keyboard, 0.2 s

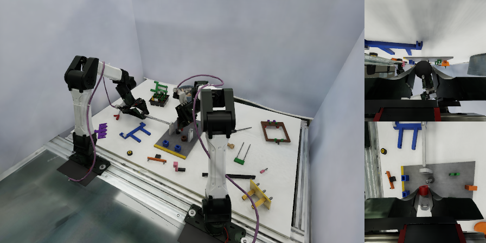R -12 606 715, -69 69 21, 47 21 86, 25. L -218 626 824, 45 86 -25, 48 0 88, 46. Camera 692, -1 63 77, 100 1 0

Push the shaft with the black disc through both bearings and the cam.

R> f6 s3 k1 x25 L> a2 f1 x45
